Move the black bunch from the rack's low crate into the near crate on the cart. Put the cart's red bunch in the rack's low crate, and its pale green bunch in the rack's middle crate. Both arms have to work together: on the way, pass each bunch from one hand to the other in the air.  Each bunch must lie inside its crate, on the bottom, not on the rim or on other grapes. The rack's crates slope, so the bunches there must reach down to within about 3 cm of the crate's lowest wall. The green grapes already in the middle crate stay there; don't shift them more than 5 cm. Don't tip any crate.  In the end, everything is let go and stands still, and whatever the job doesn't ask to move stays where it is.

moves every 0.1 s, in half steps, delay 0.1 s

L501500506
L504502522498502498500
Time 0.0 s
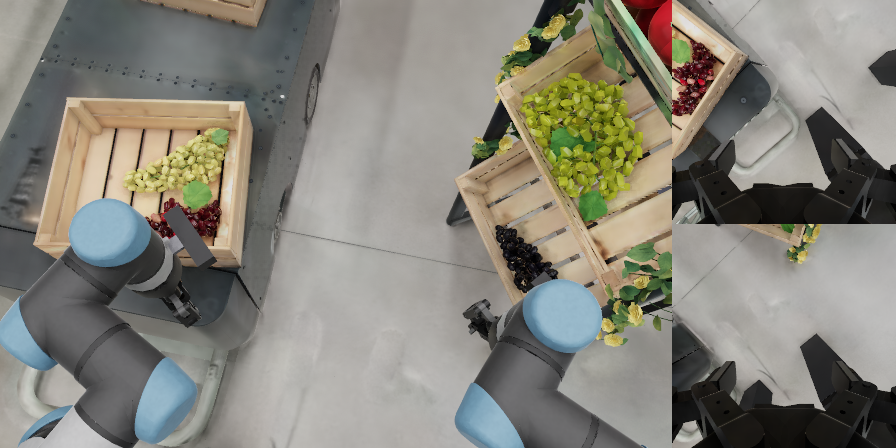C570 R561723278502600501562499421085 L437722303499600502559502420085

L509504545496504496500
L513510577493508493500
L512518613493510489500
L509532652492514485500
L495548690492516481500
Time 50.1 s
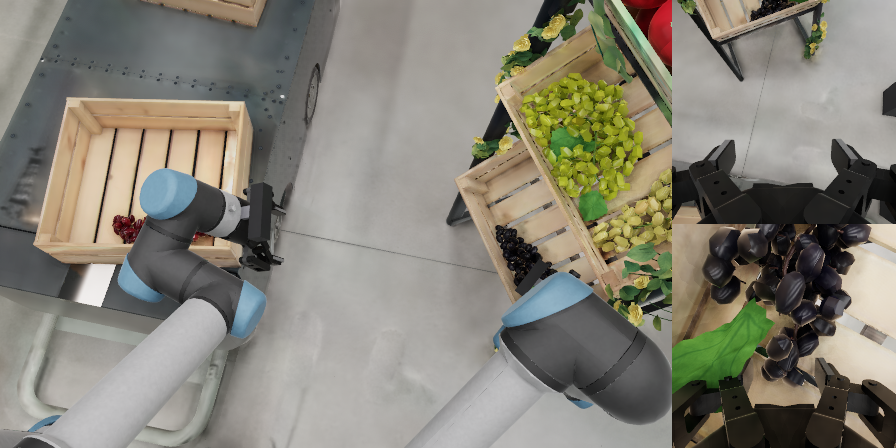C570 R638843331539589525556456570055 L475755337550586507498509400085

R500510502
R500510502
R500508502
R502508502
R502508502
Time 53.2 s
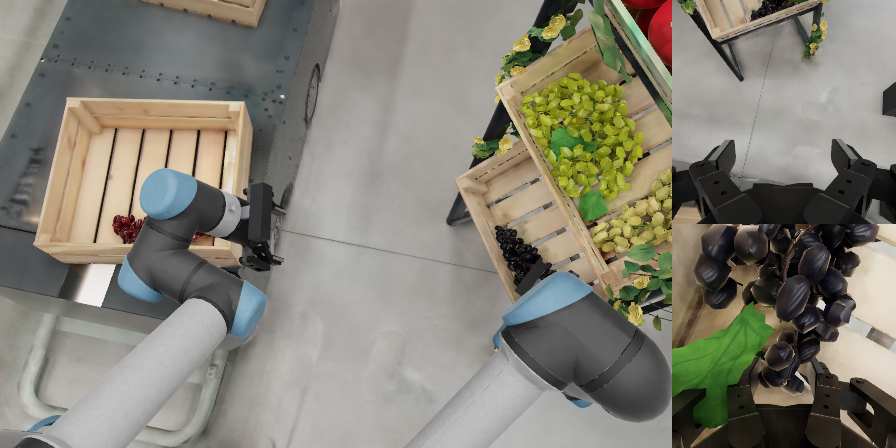C570 R638845332539589525556456570042 L475755337550586507498509400085

R477464492
R475460491506496501490
R473460491506496501490
R473458489506496501490
R473458489504496502490
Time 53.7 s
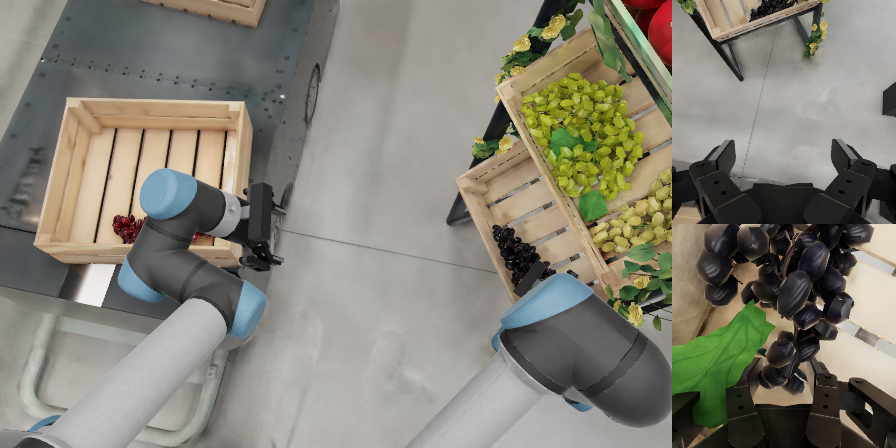C570 R635840331538588527555454570041 L475755337550586507498509400085

R479468490
R479468490
R477468490504498502490
R475466491
R473462489504498502490
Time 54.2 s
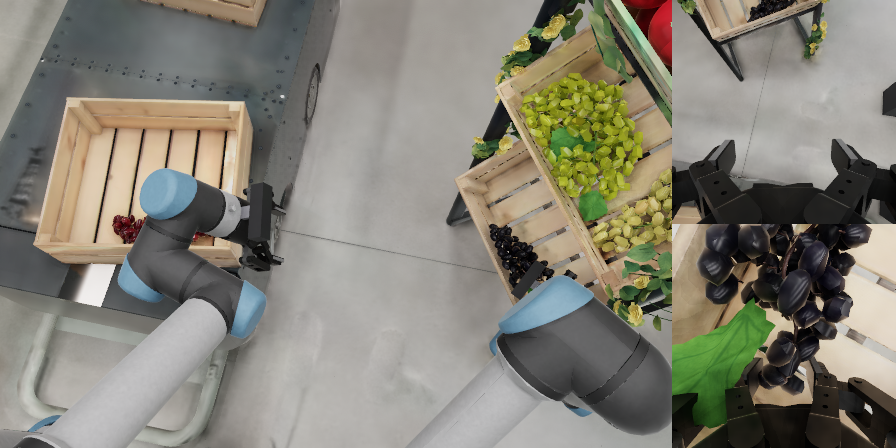C570 R632834330537588529555454570040 L475755337550586507498509400085

R473460489504496502490
R473458489
R473458489504496502490
R471458489504496502490
R477468492
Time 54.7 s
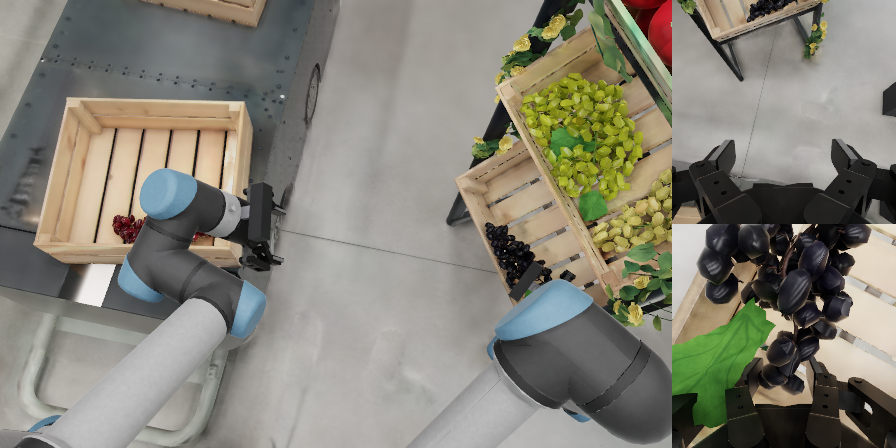C570 R628828328536588532554453570040 L475755337550586507498509400085

R477468492
R477468492504498502490
R475464491
R473462489504498502490
R473460489504496502490
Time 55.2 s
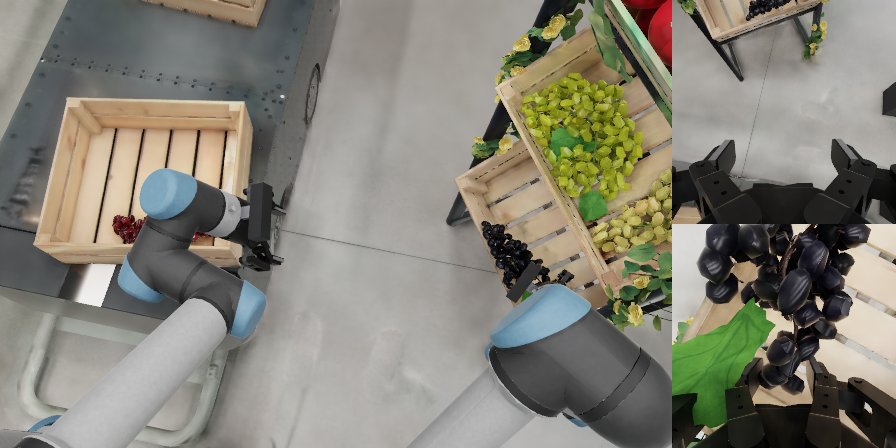C570 R625823327535587534553452570040 L475755337550586507498509400085

R471460489504496504490
R471460489504496504490
R471460489504496504490
R477468490
R485478492
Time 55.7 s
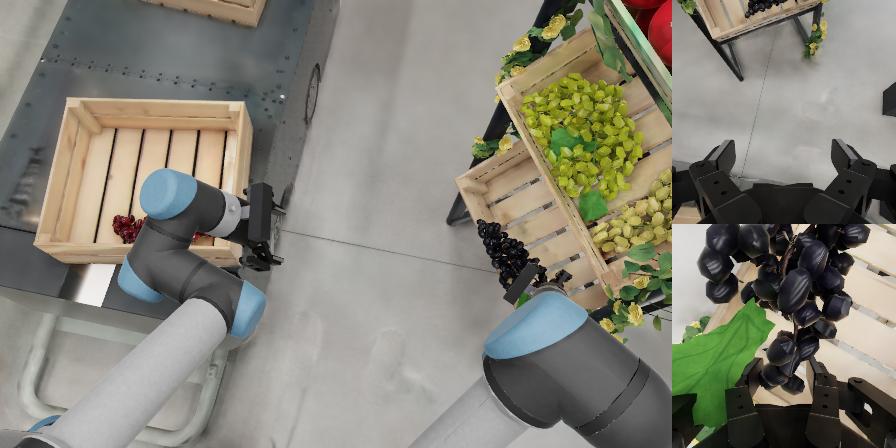C570 R621817326534587536552451570040 L475755337550586507498509400085

R491488495
R495496494
R498500496
R498502496
R500502496
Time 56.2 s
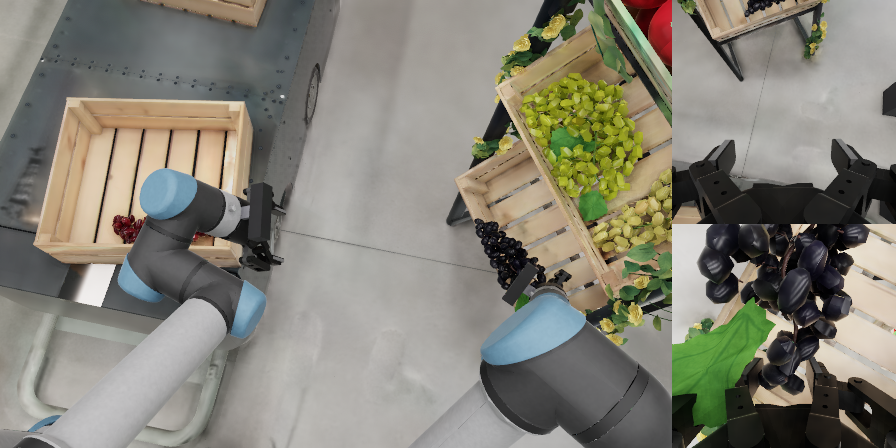C570 R619814326533587537552450570040 L475755337550586507498509400085

hold
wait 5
R496500504
R489500511498496500490
R477498525496492502490
R460498539490486505490
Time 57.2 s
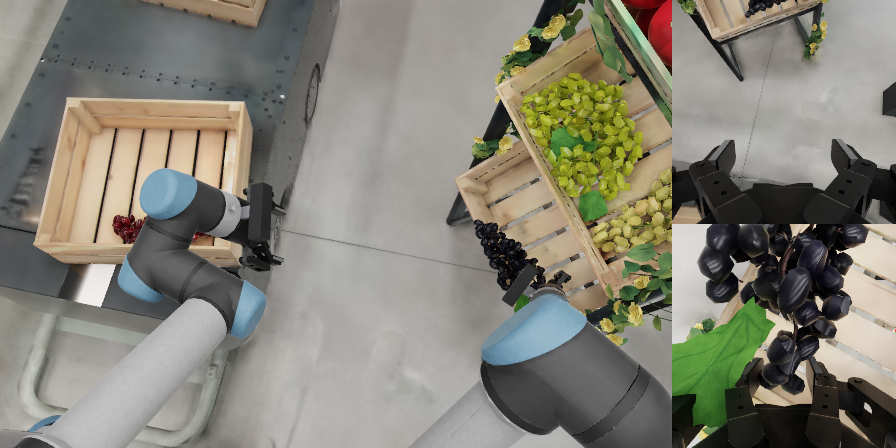C570 R619815325533587537552451570040 L475755337550586507498509400085

R442494555487480509490
R421490569483474512490
R400484579479468514490
R379478586475464515490
R359470590472458517490
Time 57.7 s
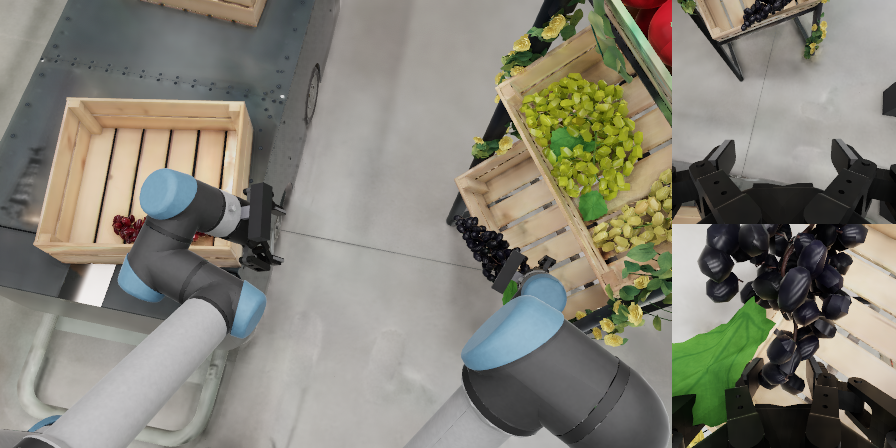C570 R610814333524591534546458578040 L475755337550586507498509400085

R341460588470454517490
R324448582468452518490
R309436573466450518490
R295424561464448518490
R286414548462446516490
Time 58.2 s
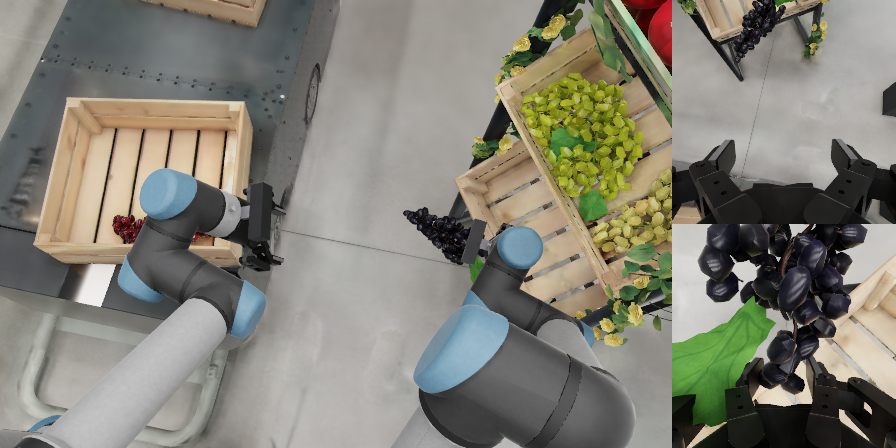C570 R586808346509597523529475592039 L475755337550586507498509400085

R280404530462446516490
R278394514461446514490
R282388498461448514490
R289384481463450512490
R299382468465452512490
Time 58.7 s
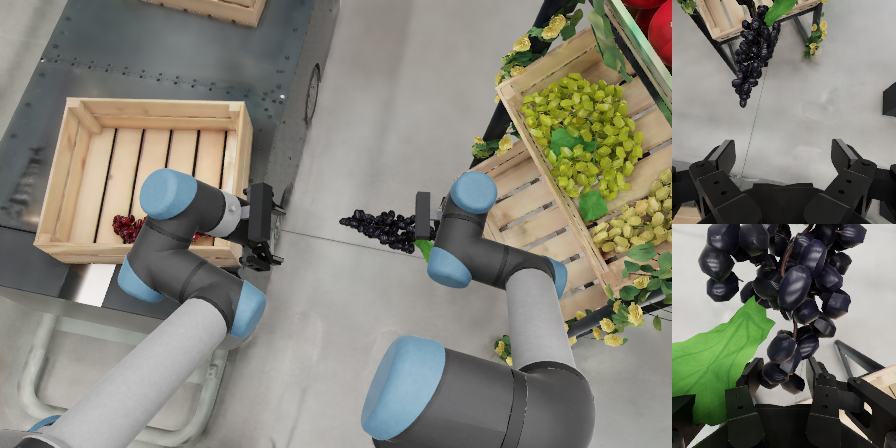C570 R554795350497600504504496600039 L475755337550586507498509400085

R314384458467456510490
R332388450471460507490
R351398448475464507490
R376410451478470504490
R401426457482476504490
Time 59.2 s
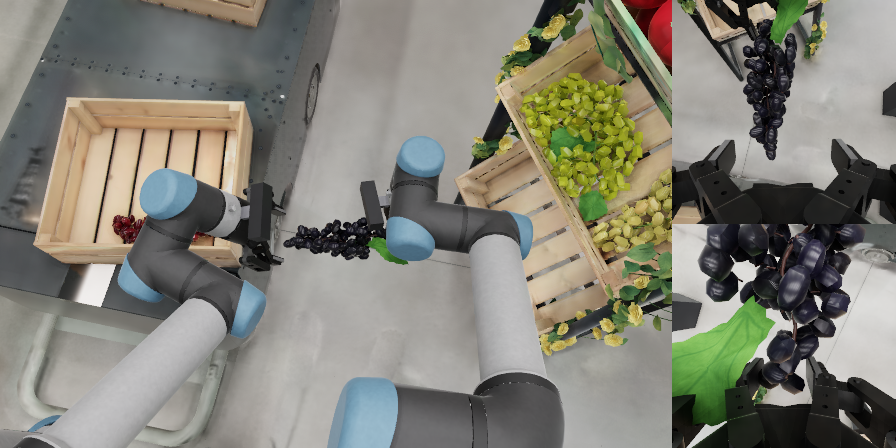C570 R528779344493599486482513598039 L475755337550586507498509400085

R428444468486482504490
R453462479492488501490
R473476489494494501490
R485486494
R492492499
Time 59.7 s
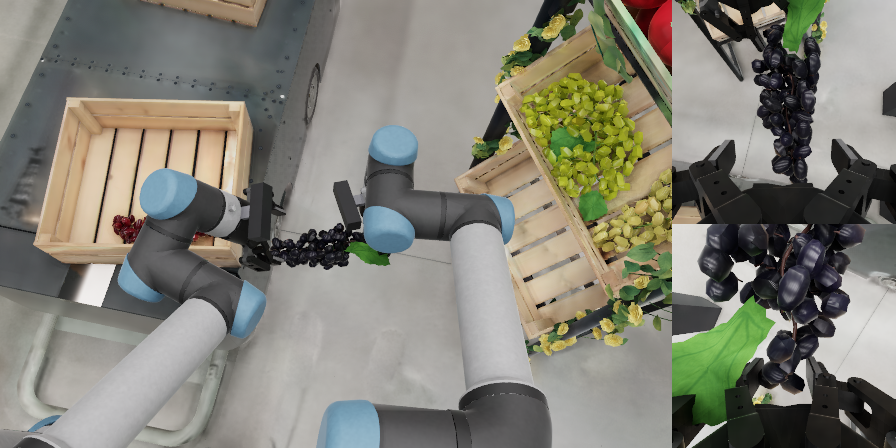C570 R518771339493597479473519595039 L475755337550586507498509400085

R494494501
R496496500
R496496500
hold
hold
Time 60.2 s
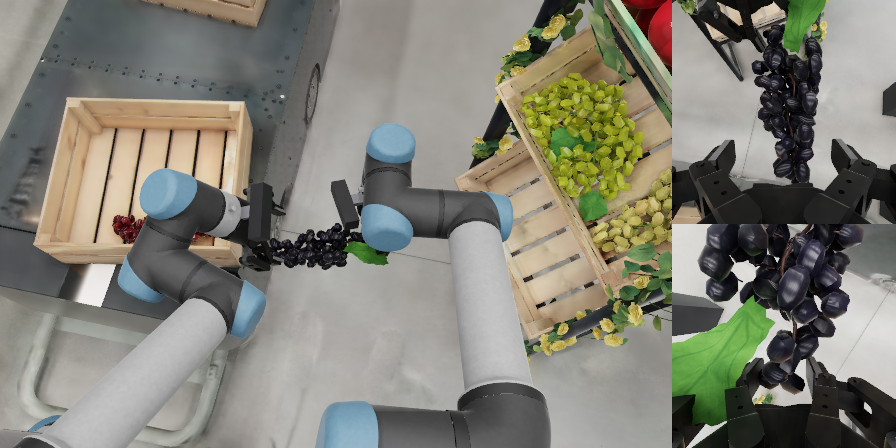C570 R517770339493597478473520594039 L475755337550586507498509400085

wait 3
R496494500502500504490 L506508499
R492486499 L510516501
R488480497503502508490 L512522501
R485478496501504508490 L514526500
R483478496501504508490 L514528500
R485480496501504508490 L514528500
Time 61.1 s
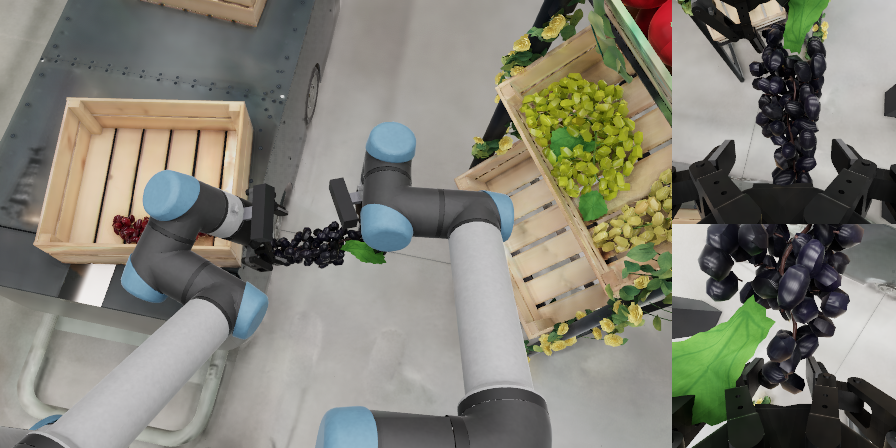C570 R515768339491597479473518595039 L476756337550586508499510400085

R488482497501504508490 L512528501
R488482497501502506490 L512528501
R490484499501502506490 L510526501
R492484499 L510524499
R492486499500502504490 L508522499
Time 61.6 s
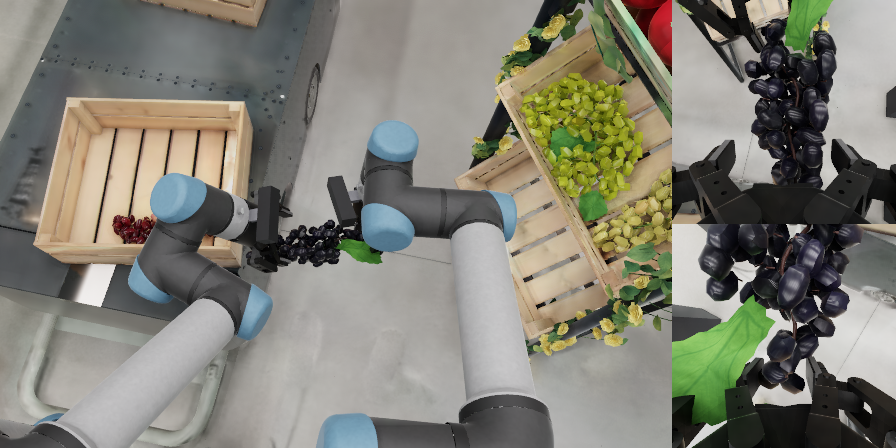C570 R513765339488597480474517595039 L478759337550586508499510401085

R492488499 L508522499
R494488499500502504490 L508520499
R494490499 L506520499
R494490499500502504490 L506518499
R494492501 L506516497
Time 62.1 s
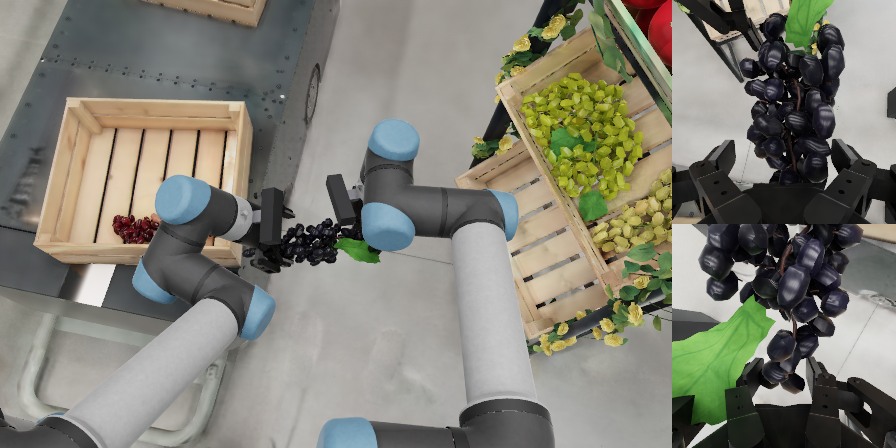C570 R512763338486597480474516595039 L479761338550586508499510401085

R496492500 L506516497
R496492500500502504490 L506516497
R496492500 L504516498
R496492498 L504516500
R496492498 L504516500
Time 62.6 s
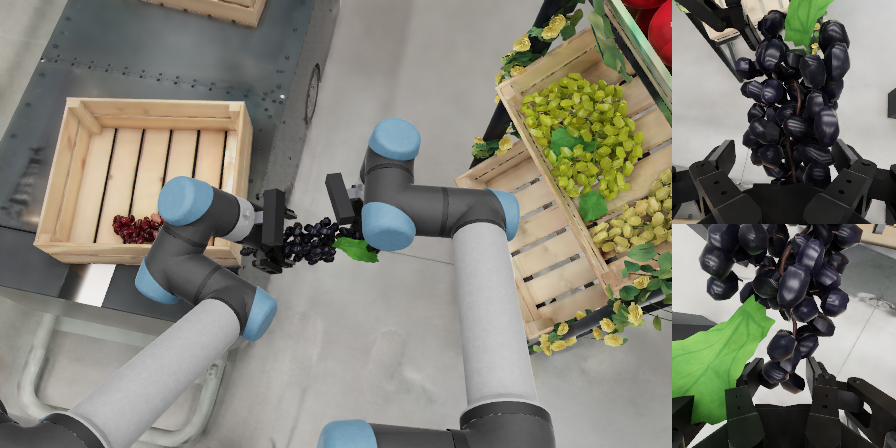C570 R511762338484597480474516595039 L480762338550586508499510401085

R496492498502502504490 L504516500
R496492498 L504516500
R496492498 L506516499
R496496498 L504514500
R496498496 L504512498
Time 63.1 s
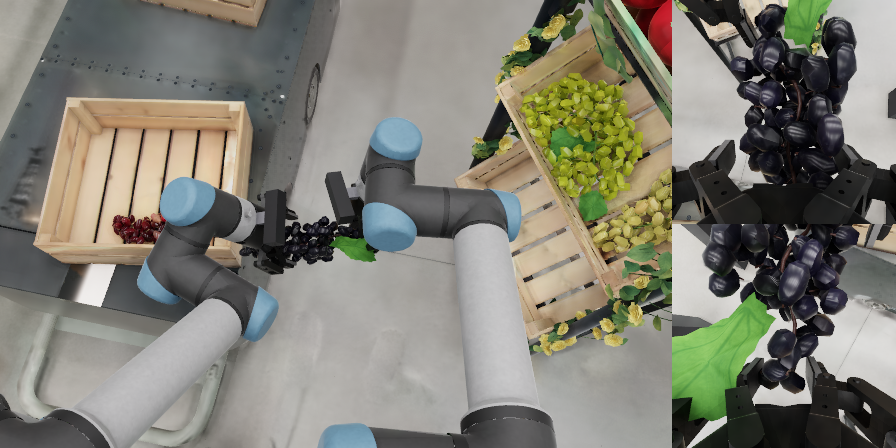C570 R510761339483597481475514596039 L480763338550586508499510400085

R498500496 L502510498
R498502496 L502510498
R498502496 L502510498
R498502496 L502508498
R498502496 L502506500
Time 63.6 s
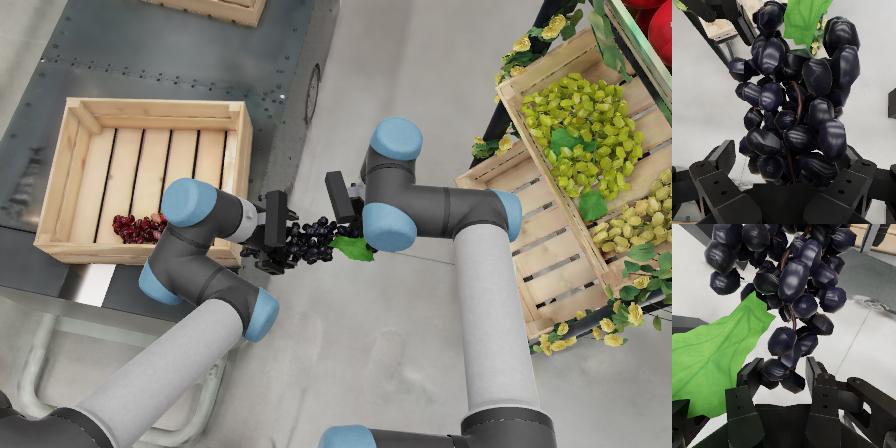C570 R510760339483597482475514596039 L481764338550586508498510400085

hold
hold
hold
hold
L500498500500500500460
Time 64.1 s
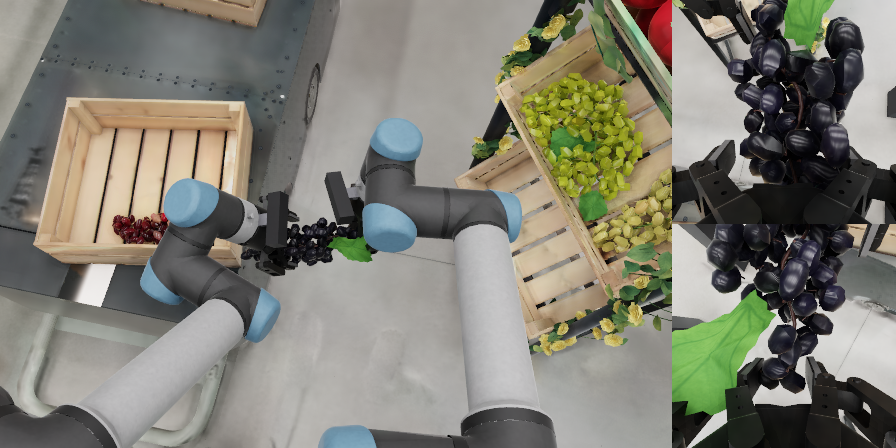C570 R510761338483597482475514596038 L481765337550586507498509400085

L500496500502500500460
L500496500502500500460
hold
L496494498502500500460
L496490500502500500460
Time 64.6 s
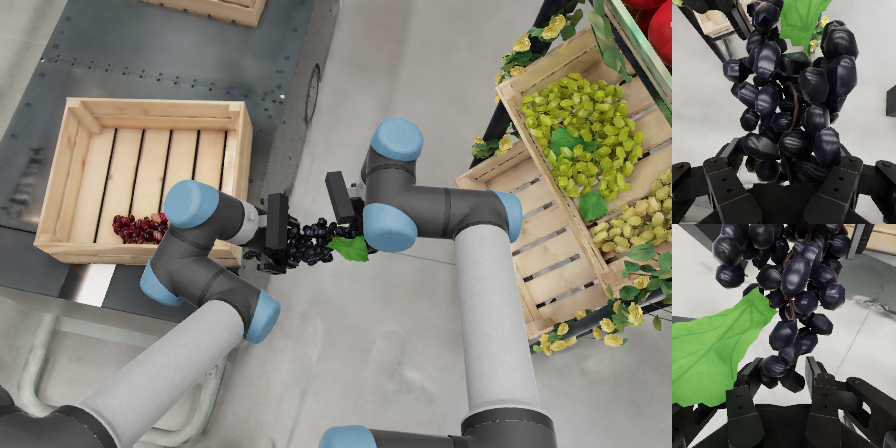C570 R510761338482597482475514596038 L480766337549587507498509400070

L498490500502500498460
L498488500502500498460
L498488500
L498488502
L498488502
L498488502
L498488502
L498490502
L500490502
L500490502
L500492502
L500494502
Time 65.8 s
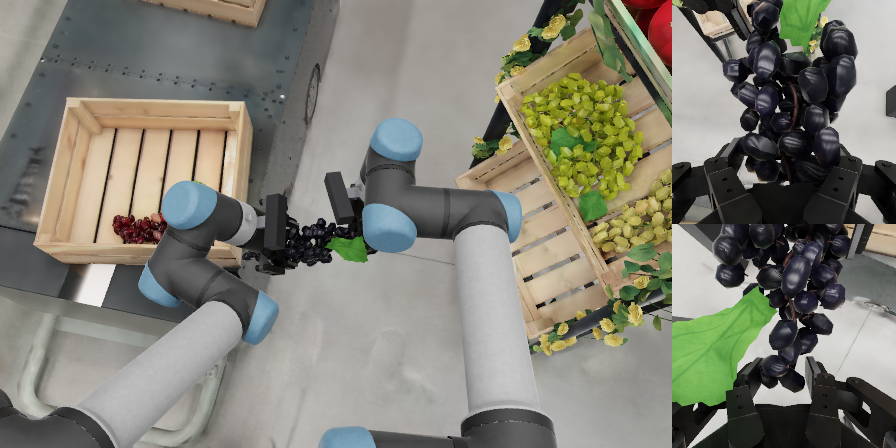C570 R510760338482597482475514596038 L480765336550586507498509400070

R502504500 L500496502
R502504500 L500496502
R502504500
R502504500
R502504500
R502504500
R502504500
R502502500498502500527
R502502500498502500527
R504490504498502500527
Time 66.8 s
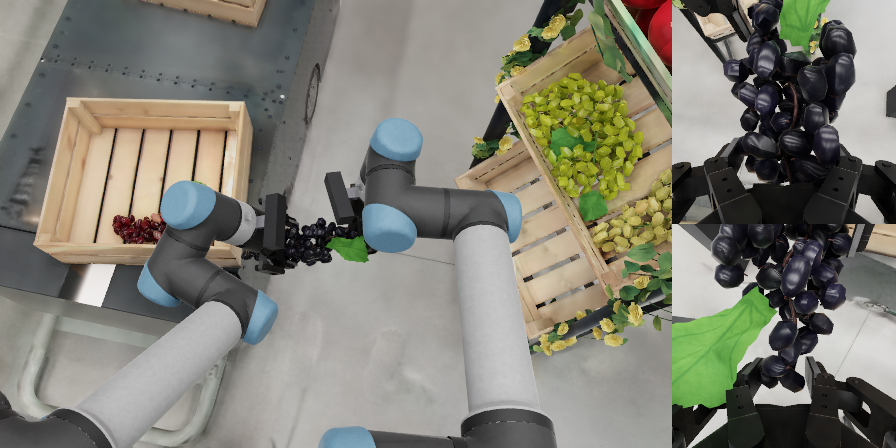C570 R510760338482597482475514596038 L480764336550586507498509400070

R507478505498500500527
R509468509500500500520
R511458513500500500505
R513456513
R514452515
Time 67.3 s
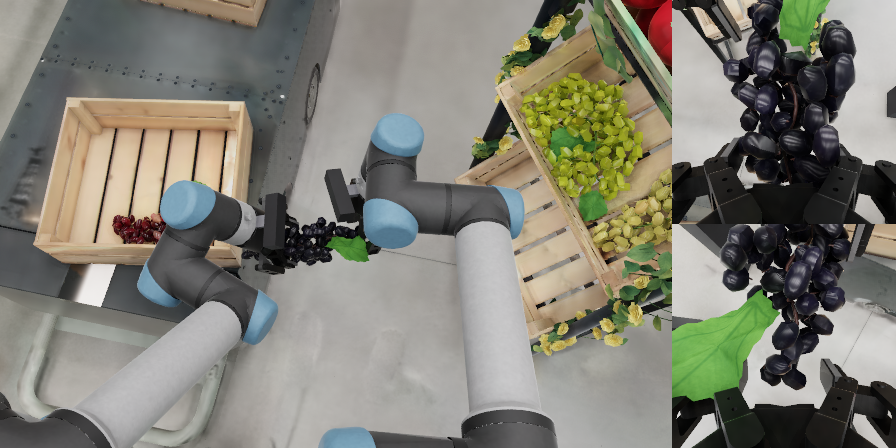C570 R510757338482596480475515596065 L480764337550586507498510400070

R514452515
R516450516
R516448516
R516448516
R514458515
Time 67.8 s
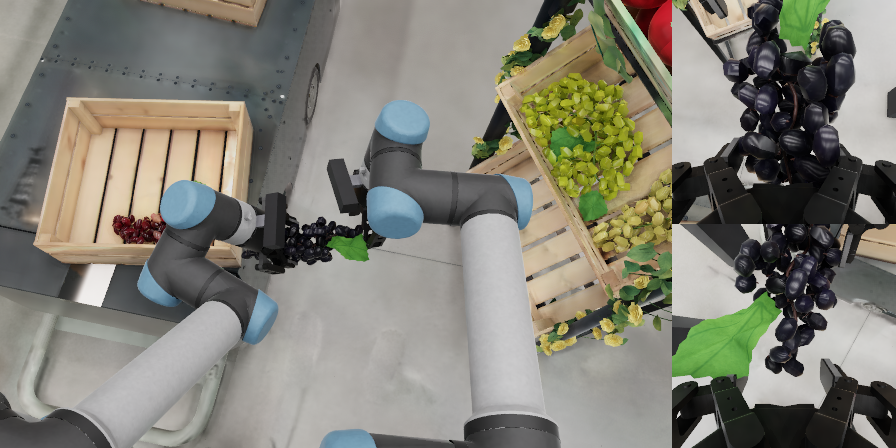C570 R511751339482596480475515596065 L480764337550586507498510400070

R511470513
R511480511
R509488509
R509492507
R507494505
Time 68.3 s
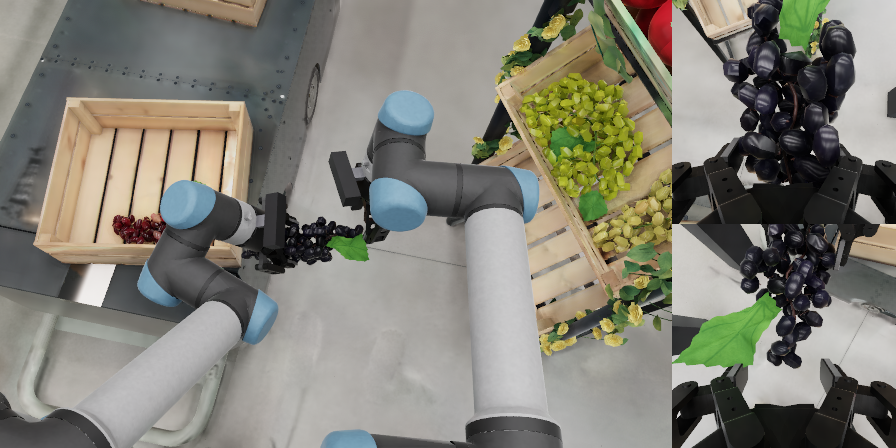C570 R512747340482596480475515596065 L480764337550586508498510400070

R507498505
R504500504
R502500502
hold
hold
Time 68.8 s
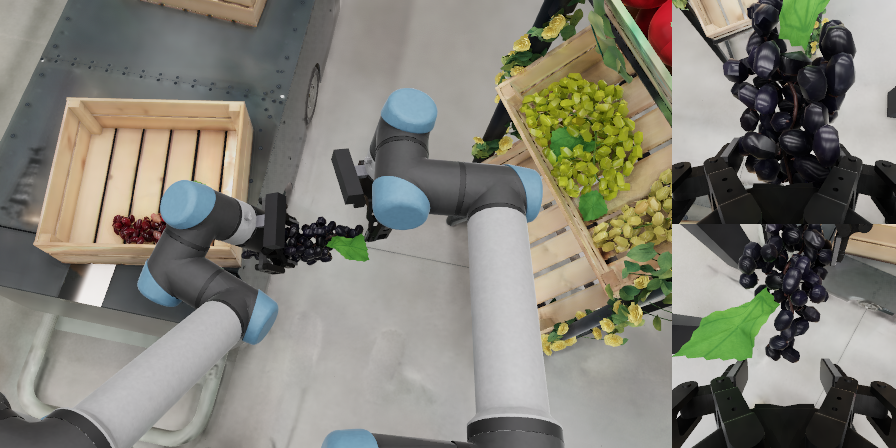C570 R513746341482597481475514596065 L480764337550586507498510400070

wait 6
L497502510
L485504542500498504490
L462510591503498508490
L432516646504496514490
L393526699504494518490
L347538740504494520490
L369534698502494516490
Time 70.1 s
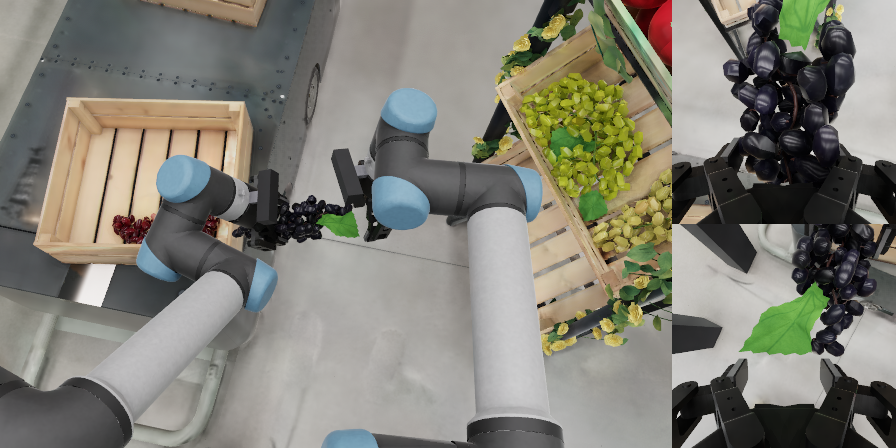C570 R513746341482597481475514596065 L473766352546588509499511401070

L330546712502494518490
L368538651502496514490
L322550671500496516490
L275566684498496516490
L309556648498496514490
